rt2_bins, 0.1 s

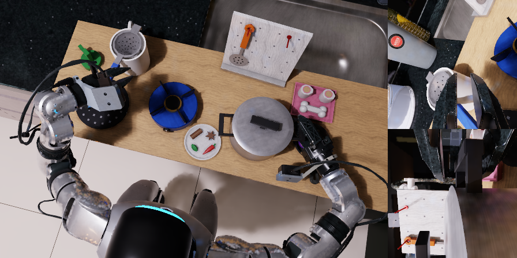R 342 -230 84, 73 68 -9, -7 -5 -100, 36. L 309 174 169, 75 -54 -38, -64 -43 -63, 15. Camera 66 -52 848, 24 7 -97, 29 -96 0

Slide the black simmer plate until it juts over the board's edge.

0 128 128 128 128 128 128 136 133 140 127 120 146 139 236
